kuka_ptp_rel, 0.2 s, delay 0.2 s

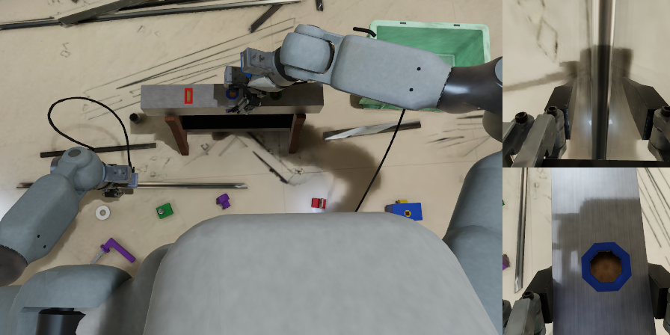R joints 7 60 -69 90 44 -34 -30, 425 70 253, 0 51 -86, 100 0 0, 59. L joints 69 -36 4 -83 30 12 51, 246 411 13, 0 0 -100, -100 1 0, 40. Camera 101 26 1196, 16 0 -99, -2 -100 0

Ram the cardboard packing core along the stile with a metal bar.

R: PTP_REL {A1 -0.01, A2 0.04, A3 0.02, A4 0.02, A5 0.11, A6 -0.07, A7 0.09}
R: GRIP(17.7)
L: GRIP(0.0)
